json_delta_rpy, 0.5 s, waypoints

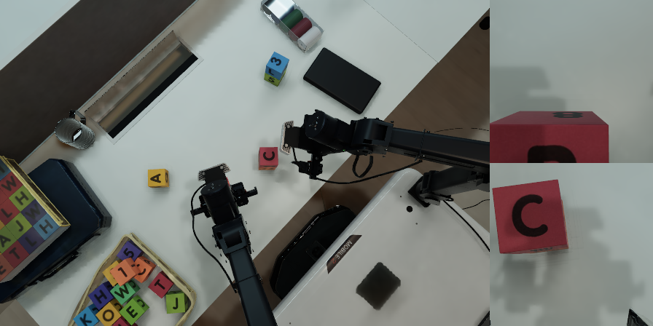R 352 -100 142, 39 29 -87, 61 -80 0, 75. L 416 119 111, 43 -23 -88, -45 -89 1, 44. Camera 321 131 1059, 11 -11 -99, -71 -70 0

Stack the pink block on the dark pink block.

{"right": {"position": {"x": -37.6, "y": -79.5, "z": 3.4}, "rotation": {"roll": 0.0, "pitch": -0.3, "yaw": -14.5}, "grip": 0.87}, "left": {"position": {"x": -30.8, "y": -84.3, "z": 75.2}, "rotation": {"roll": 0.1, "pitch": 0.0, "yaw": -12.8}, "grip": 0.00}}
